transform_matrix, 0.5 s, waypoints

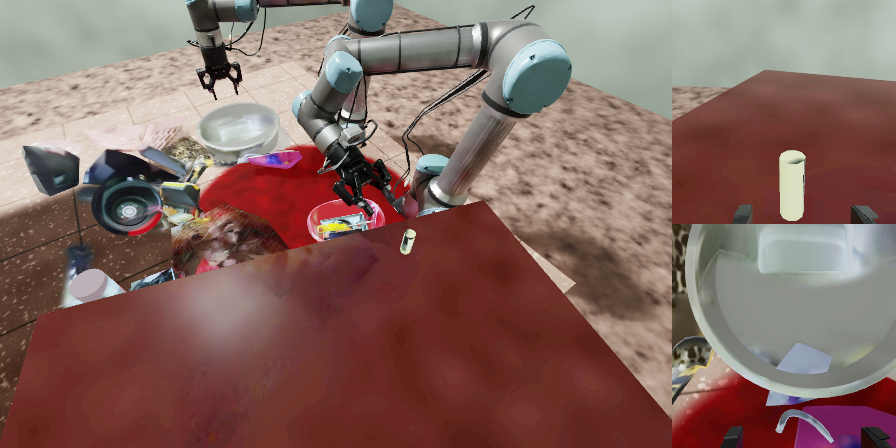R 452 -369 313, 0 0 -100, -99 11 0, 72. L 352 384 361, -8 92 -38, 100 9 0, 60. Camera 693 720 874, -34 -53 -78, -84 55 0
right matrix: -0.112 -0.994 0.001 0.452 -0.994 0.112 0.001 -0.369 -0.001 -0.001 -1.000 0.313; gripper: 0.072
left matrix: -0.030 0.996 -0.081 0.352 0.376 0.086 0.923 0.384 0.926 -0.003 -0.377 0.361; gripper: 0.060

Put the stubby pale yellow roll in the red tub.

right matrix: -0.111 -0.994 0.001 0.452 -0.994 0.111 0.000 -0.368 0.000 -0.001 -1.000 0.313
left matrix: -0.031 0.996 -0.081 0.344 0.377 0.086 0.922 0.467 0.926 -0.002 -0.378 0.328
